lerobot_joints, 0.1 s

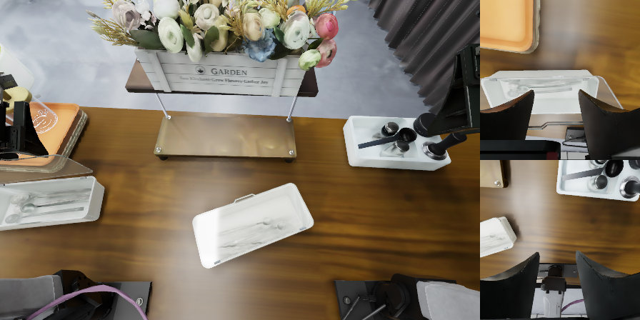R joints -3 82 104 -87 -3 -6, 256 -321 289, 42 3 -91, 5 -100 -1, 50. L joints 31 93 83 -62 9 24, 289 470 157, 35 2 -94, 9 -100 1, 62. Camera 63 4 546, 46 0 -89, 0 -100 0
{"right_j1.pos": -3.3, "right_j2.pos": 81.6, "right_j3.pos": 103.8, "right_j4.pos": -87.5, "right_j5.pos": -2.8, "right_j6.pos": -5.6, "right_grip.pos": 57, "left_j1.pos": 31.3, "left_j2.pos": 92.7, "left_j3.pos": 83.1, "left_j4.pos": -61.9, "left_j5.pos": 9.4, "left_j6.pos": 24.4, "left_grip.pos": 71}

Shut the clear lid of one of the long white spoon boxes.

{"right_j1.pos": 1.1, "right_j2.pos": 78.1, "right_j3.pos": 101.0, "right_j4.pos": -86.5, "right_j5.pos": 0.5, "right_j6.pos": -1.6, "right_grip.pos": 42, "left_j1.pos": 34.1, "left_j2.pos": 84.5, "left_j3.pos": 74.1, "left_j4.pos": -61.3, "left_j5.pos": 10.4, "left_j6.pos": 28.0, "left_grip.pos": 70}
